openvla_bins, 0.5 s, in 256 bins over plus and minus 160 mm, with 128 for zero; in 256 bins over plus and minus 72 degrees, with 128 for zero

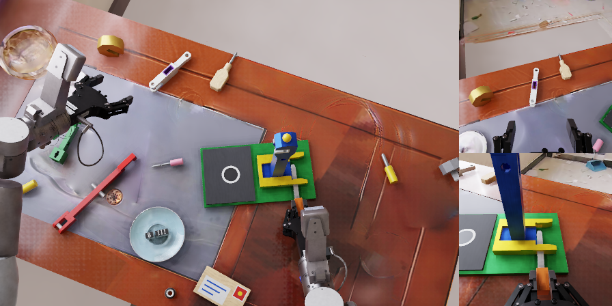R 149 112 1079, -8 -67 74, 100 -8 3, 16. L -230 -124 1000, 50 -43 75, 80 56 -22, 70. Camera 1093, 0 -31 -95

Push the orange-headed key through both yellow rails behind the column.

127 119 131 128 128 128 3 128 128 128 128 128 128 255
